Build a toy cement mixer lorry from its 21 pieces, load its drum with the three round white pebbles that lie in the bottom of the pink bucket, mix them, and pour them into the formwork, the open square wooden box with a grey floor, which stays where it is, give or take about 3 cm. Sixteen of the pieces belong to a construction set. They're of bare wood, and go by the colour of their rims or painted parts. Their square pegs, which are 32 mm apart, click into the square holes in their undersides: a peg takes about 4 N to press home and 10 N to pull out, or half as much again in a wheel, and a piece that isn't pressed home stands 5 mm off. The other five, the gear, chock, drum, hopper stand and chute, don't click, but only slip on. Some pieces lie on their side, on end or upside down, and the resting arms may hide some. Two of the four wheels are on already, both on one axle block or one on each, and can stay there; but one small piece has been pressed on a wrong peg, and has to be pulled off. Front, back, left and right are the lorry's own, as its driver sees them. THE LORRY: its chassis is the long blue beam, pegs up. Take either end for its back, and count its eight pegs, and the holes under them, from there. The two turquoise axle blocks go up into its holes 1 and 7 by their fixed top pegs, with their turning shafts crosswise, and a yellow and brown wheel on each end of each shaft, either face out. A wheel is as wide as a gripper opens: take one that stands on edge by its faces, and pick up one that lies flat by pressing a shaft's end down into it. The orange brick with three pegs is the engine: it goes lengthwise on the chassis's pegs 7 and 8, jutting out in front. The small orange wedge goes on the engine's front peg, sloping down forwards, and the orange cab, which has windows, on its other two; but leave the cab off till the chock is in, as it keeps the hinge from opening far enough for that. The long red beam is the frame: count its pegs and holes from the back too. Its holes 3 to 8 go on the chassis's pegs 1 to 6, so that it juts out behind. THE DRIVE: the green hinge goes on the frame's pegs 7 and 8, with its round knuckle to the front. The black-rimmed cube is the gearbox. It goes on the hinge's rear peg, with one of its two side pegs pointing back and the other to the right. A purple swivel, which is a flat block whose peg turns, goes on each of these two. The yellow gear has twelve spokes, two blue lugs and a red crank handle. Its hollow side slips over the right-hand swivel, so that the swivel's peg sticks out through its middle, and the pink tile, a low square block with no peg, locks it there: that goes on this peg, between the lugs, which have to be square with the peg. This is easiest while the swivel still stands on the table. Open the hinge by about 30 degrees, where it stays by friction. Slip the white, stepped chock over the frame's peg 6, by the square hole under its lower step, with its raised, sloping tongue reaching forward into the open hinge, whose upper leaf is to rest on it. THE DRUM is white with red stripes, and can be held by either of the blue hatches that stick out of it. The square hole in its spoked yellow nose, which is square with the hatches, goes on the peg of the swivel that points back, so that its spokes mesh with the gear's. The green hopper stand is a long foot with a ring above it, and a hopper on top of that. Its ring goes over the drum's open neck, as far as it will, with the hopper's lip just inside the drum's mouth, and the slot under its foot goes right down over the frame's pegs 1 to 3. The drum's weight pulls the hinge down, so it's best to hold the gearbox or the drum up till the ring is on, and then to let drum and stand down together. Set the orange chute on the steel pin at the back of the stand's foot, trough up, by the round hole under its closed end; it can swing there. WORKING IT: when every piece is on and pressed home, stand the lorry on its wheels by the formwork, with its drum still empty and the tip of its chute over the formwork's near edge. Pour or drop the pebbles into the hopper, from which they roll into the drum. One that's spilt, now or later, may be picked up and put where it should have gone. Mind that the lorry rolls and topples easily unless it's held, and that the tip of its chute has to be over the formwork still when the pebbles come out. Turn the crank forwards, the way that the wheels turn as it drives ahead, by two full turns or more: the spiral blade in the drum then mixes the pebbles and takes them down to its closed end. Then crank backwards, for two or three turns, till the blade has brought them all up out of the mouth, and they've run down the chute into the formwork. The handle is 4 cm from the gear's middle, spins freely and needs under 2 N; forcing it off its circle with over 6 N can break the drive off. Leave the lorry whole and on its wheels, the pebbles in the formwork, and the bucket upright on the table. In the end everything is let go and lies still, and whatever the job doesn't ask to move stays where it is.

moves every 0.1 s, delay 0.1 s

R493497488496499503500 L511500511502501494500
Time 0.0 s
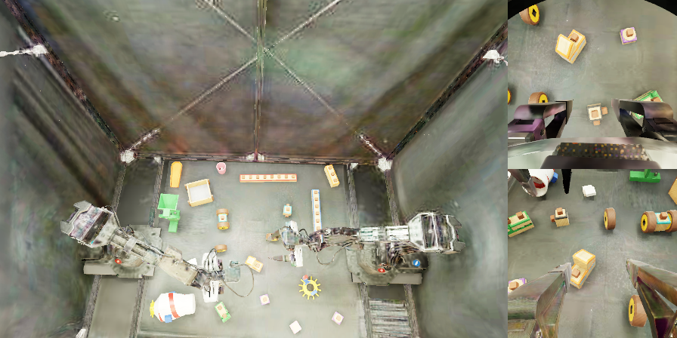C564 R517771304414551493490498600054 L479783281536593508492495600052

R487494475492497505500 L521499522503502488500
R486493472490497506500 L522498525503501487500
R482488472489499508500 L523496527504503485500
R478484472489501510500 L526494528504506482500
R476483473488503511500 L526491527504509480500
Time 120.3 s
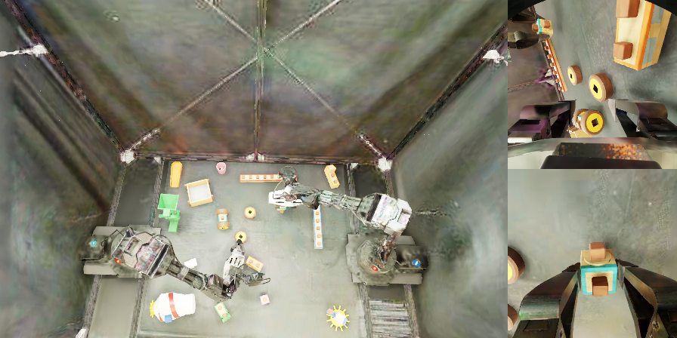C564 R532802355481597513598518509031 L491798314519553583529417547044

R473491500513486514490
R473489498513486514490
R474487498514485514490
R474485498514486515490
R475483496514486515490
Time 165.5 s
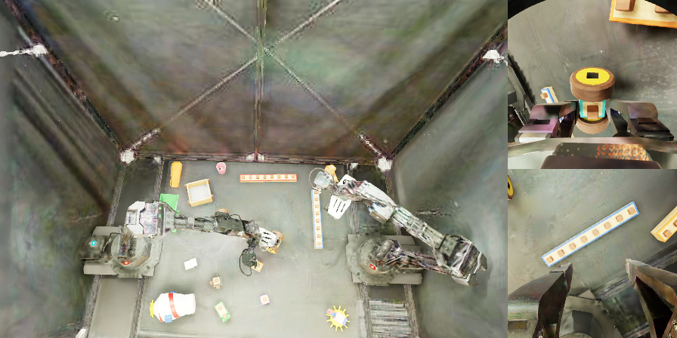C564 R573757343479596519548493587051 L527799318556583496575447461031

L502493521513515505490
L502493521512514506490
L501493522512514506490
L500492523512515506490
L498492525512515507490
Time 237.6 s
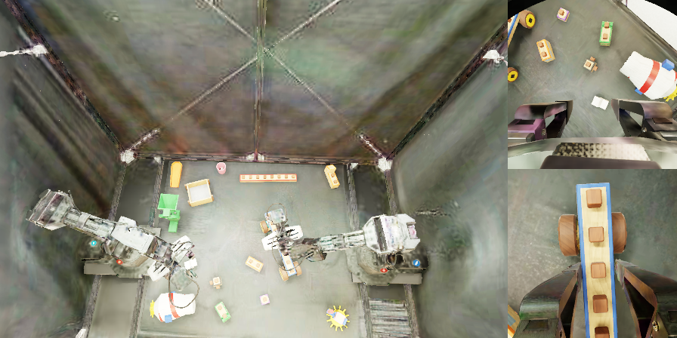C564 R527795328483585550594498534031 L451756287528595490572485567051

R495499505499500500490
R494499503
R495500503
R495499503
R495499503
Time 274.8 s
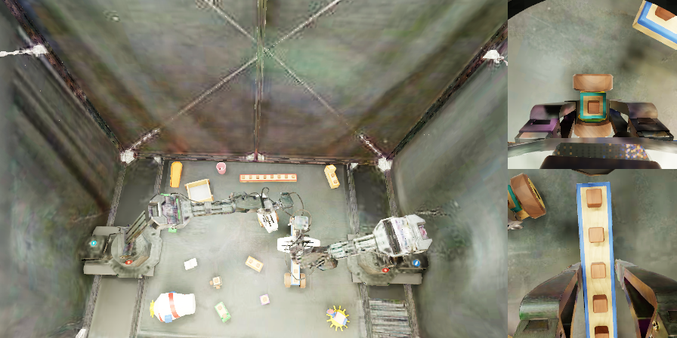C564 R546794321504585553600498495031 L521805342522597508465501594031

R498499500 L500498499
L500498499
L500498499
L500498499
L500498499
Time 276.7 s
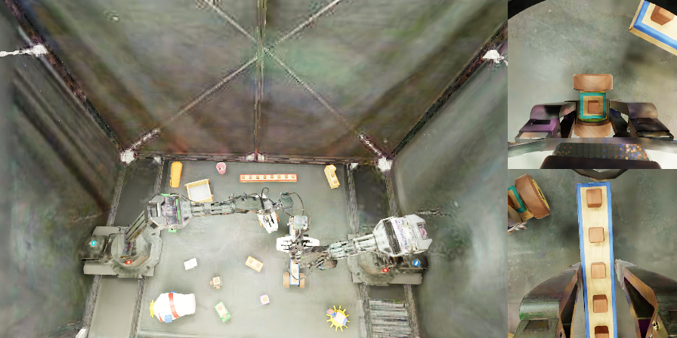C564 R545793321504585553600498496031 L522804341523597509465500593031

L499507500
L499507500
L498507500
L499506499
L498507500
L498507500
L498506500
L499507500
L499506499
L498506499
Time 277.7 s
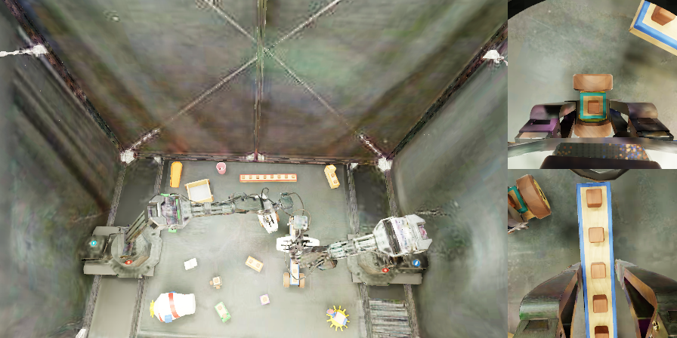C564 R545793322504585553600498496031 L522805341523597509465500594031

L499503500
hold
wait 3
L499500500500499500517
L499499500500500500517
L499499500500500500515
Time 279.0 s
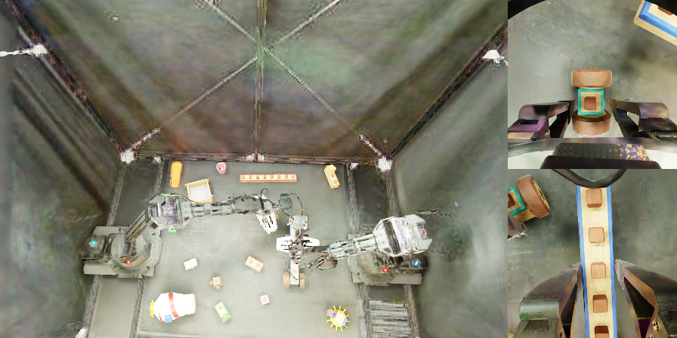C564 R545793322504585553600498496031 L520804341521597508464500593047

L501459507507500489488
L502462511509500485488
L503470514510501482482
L504477516511501480488
L503484515510503480482
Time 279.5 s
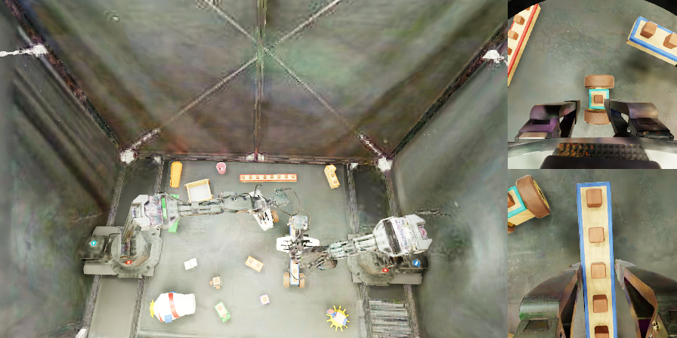C564 R545793322504585553600498496031 L520794345539590519464495593026

L502486513510504479487
L499486509508505479486
L498485505507507479492
R494496512 L495484498505509480492
R488493523500498500490 L493484492504509480500
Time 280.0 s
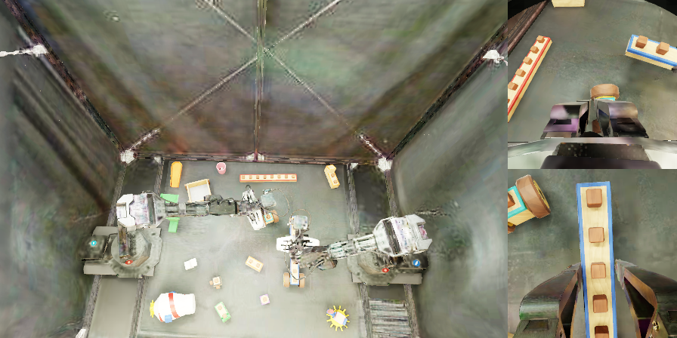C564 R545793322504585553600498497031 L520792346565573523472494596000

R486497530 L492485489502509481500
R487501529501499501490 L492488488501508483500
R489504522 L492491490501508487500
R493502513 L492496492500507489500
R497500506 L493500493500506490500
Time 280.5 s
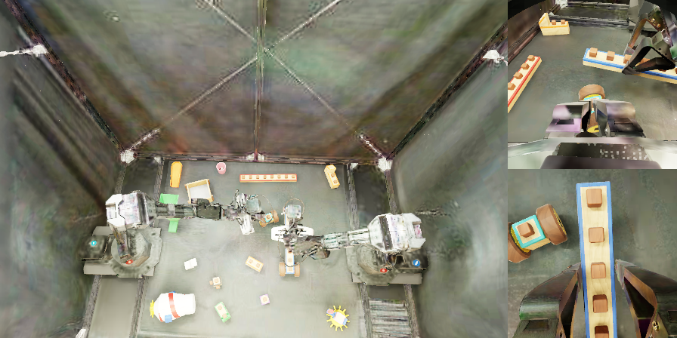C564 R540794332503584553600498498031 L517790341581556515483498599000

R498499502 L494501495499505492500
L495501497500504494500
L495506499499502497500
L496509501
L496511502499500499500
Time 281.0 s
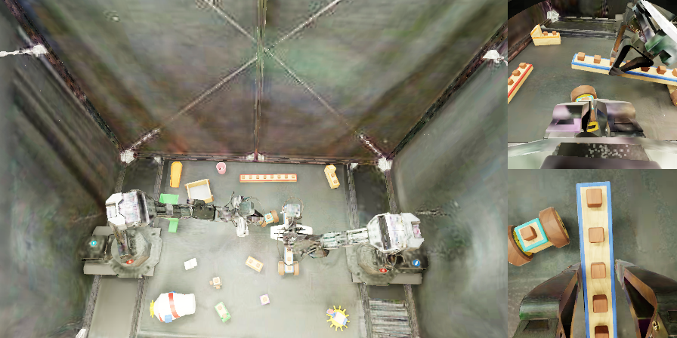C564 R540794332503584553600498498031 L515790338587549509489500599000

L496511502
L496509503500500499500
L496506503
L497504504
L498503503
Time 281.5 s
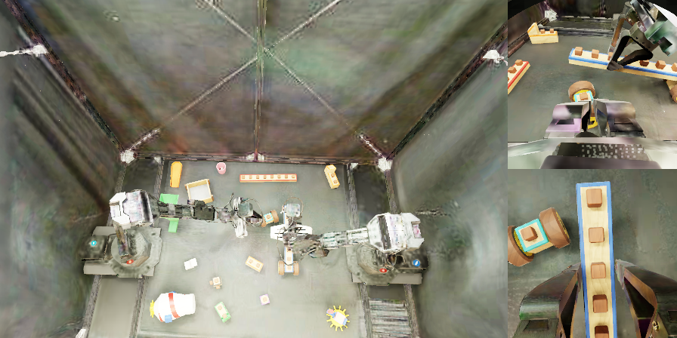C564 R540794333503584553600498498031 L515792338587548508490501600000

L498503503
L497503503
L498502503
L499501502
L499501501
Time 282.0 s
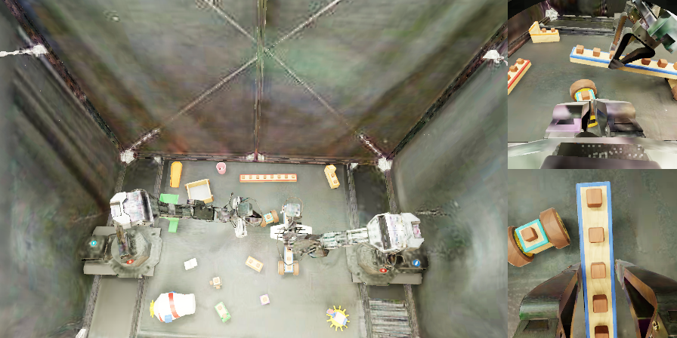C564 R540794333503584553600498498031 L515793339587548509490500599000

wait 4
L501501501
L502503501
L503504501
L503504502
L502504502
L502503502
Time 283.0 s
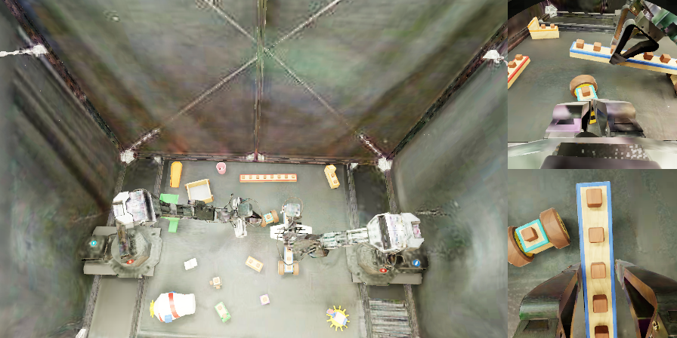C564 R540794333502584553600498498031 L514796339587549509490500599000

L501503502
L501503501
L501504501
L500500500
L500500500
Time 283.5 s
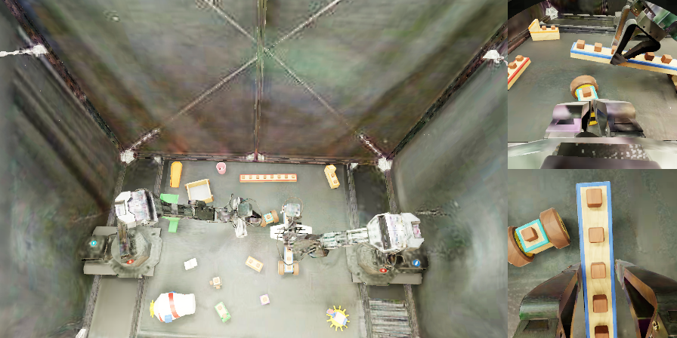C564 R540794333502584553600498498031 L515796339588547509489500599000

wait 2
L500501498
L501501497
L502501496
L502501495
L501501495
L501502495
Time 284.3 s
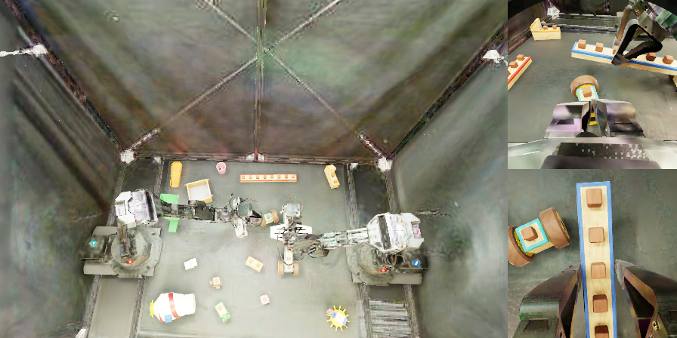C564 R540794333502584553600498498031 L515796339587547510488501599000

L501502495
L502501496
L501502495
L501502495
L501502495
L502500495
L501501496
L501501496
R491500502498493499490 L501502496
R480500503496486499490 L501501495
R474500505495484500490 L501502496
R476501506496485500490 L502501495
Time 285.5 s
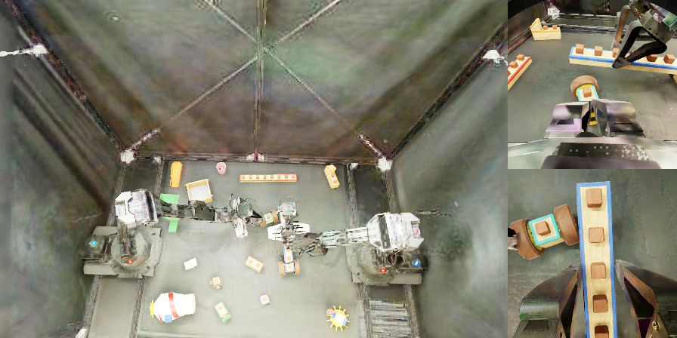C564 R534793333496586550599497513031 L515796339587547510488501599000

R481501504497489500490 L501502495
R484501503497491500490 L501501496
R486501503497493500490 L501501496
R488502503498494500490 L501501496
R489501503498495500490 L501501496
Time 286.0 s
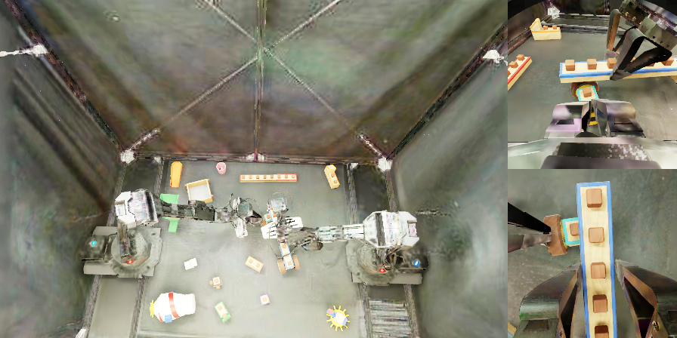C564 R527793335489588546596498528031 L515796339587547510488501599000

R493501501499496500490 L501501496
R493502502498497500490 L501502496
R492502502498497500490 L501501496
R494503502 L501501496
R495502501 L501501495
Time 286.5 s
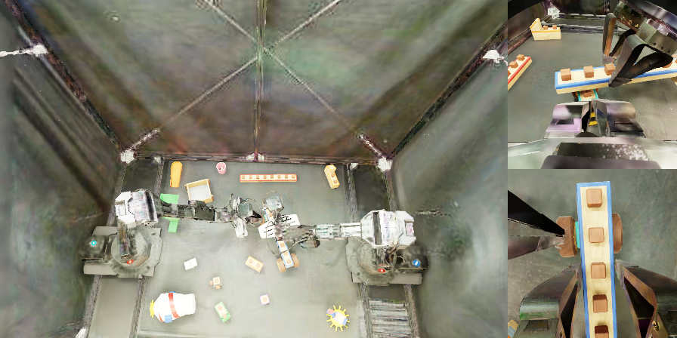C564 R524794335487589543594498533031 L515796339587547510488501599000

R495503500498500500490 L501501495
R496502500 L502501495
R498502501 L501501496
R498501501 L501502496
L501502496
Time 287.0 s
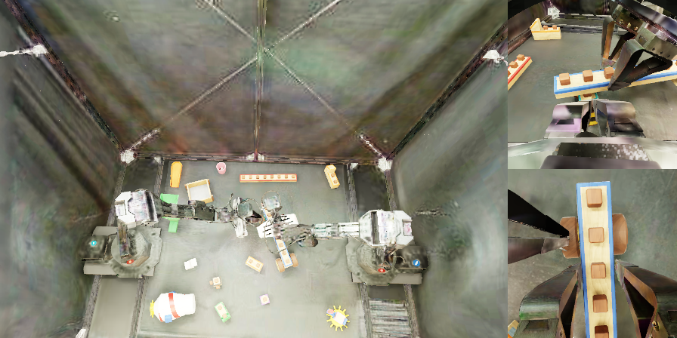C564 R523794335487590542594498533031 L515796339587547510488501599000

L501501496
L501501496
L501501496
L501502496
L501501496
L501502496
L501501495
L501502495
R500501501 L501502496
R499501502 L501501496
R500503502 L501502496
R501504501 L501501495
R502505500 L501502495
R502506500 L501501496
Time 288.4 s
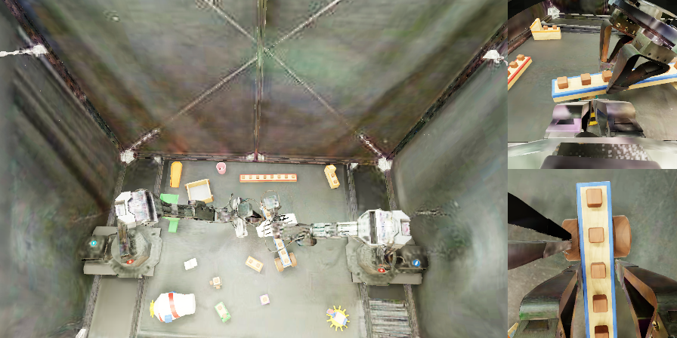C564 R523795336486590541594499533031 L515796339587547510488501599000

R503505500 L501502496
R504504500 L501502496
R504503500 L501502495
R504503500 L501502495
R504503500 L501502496
R504502499 L501502495
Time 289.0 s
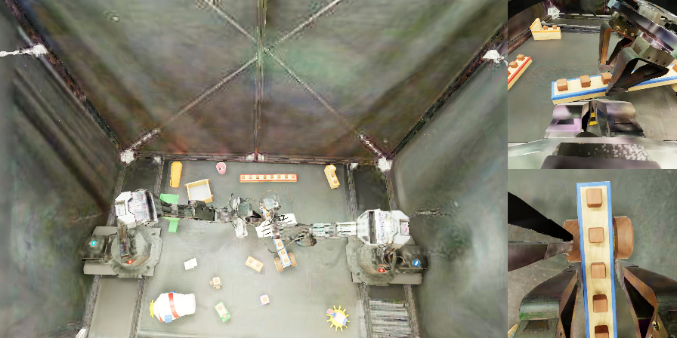C564 R522796336486590542594499534031 L515796339587547510488501599000

R503502499 L501501496
R503503499 L501501495
R502501499 L501501496
R502501499 L501501496
R502502499 L501501496
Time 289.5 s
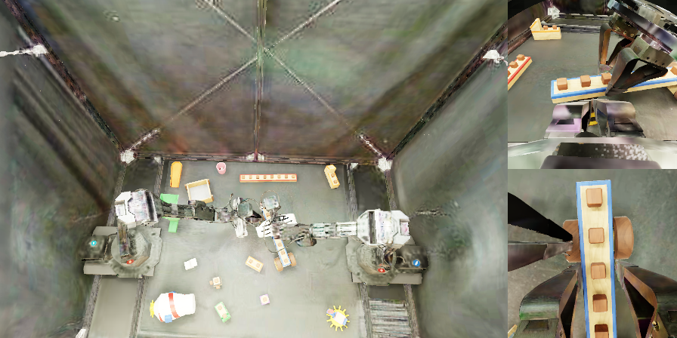C564 R522796336486590542594499534031 L515796339587547510488501599000

L501501496
R502501499 L501501496
L501501496
R503499499 L501501496
R504499498 L501501496
R503498498 L501501496
R502498499 L501501496
R501499499 L501501496
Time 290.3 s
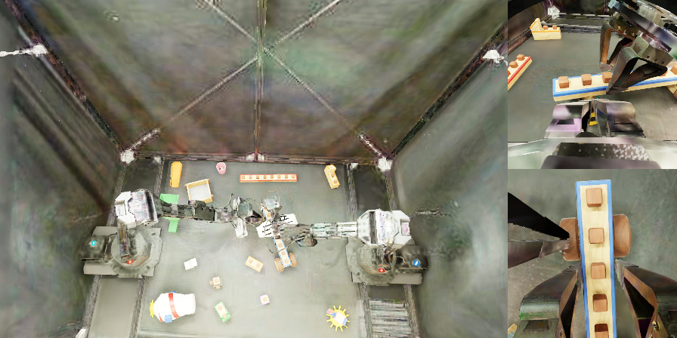C564 R523796336487590542594499533031 L515796339587548510488501599000

R501501499 L501501496
L501501496
L501501496
L501501496
L501501496
L501501496
L501501496
L501501496
L501501496
L501501497
L501501496
R500498499 L501501496
R500495498 L501501496
R500494497 L501501496
R500494497 L501501496
